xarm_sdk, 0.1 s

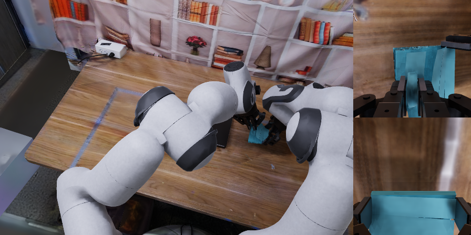R 587 -208 57, -1 34 -94, -100 0 1, 72. L 592 -146 85, 0 -37 -93, -2 -93 37, 9. Camera -228 -53 1157, 58 16 -80, 28 -96 1
right.set_servo_cartesian([587.0, -207.8, 56.7, 179.7, 19.7, -89.9])
right.set_gripper_position(724)
left.set_servo_cartesian([592.1, -145.9, 85.4, 158.1, -0.4, -1.0])
left.set_gripper_position(90)

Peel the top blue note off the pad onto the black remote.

right.set_servo_cartesian([589.3, -221.5, 56.0, 179.7, 19.7, -89.9])
right.set_gripper_position(323)
left.set_servo_cartesian([589.7, -123.6, 107.2, 161.9, 0.2, 0.0])
left.set_gripper_position(0)
